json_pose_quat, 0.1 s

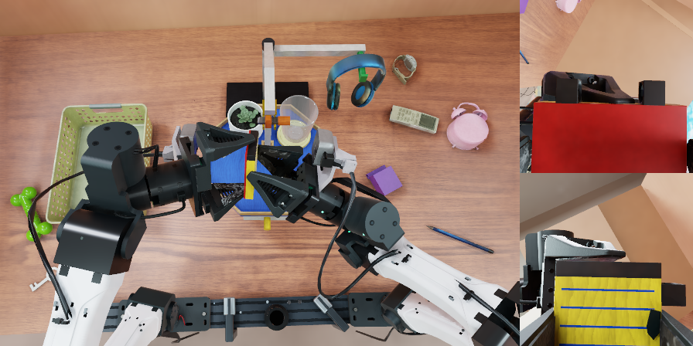R 219 37 377, 34 83 45, 86 -8 -50, 59. L 219 55 375, 30 -92 -25, 50 -7 86, 93. Camera 33 31 895, 32 0 -95, -2 -100 -1
{"right": {"position": [0.219, 0.037, 0.377], "rotation": [0.663, -0.501, -0.151, -0.536], "gripper": 0.059}, "left": {"position": [0.219, 0.055, 0.375], "rotation": [0.612, 0.729, 0.303, -0.051], "gripper": 0.093}}

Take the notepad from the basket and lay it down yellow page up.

{"right": {"position": [0.221, 0.036, 0.375], "rotation": [0.664, -0.503, -0.151, -0.532], "gripper": 0.018}, "left": {"position": [0.215, 0.066, 0.378], "rotation": [0.613, 0.729, 0.301, -0.051], "gripper": 0.094}}
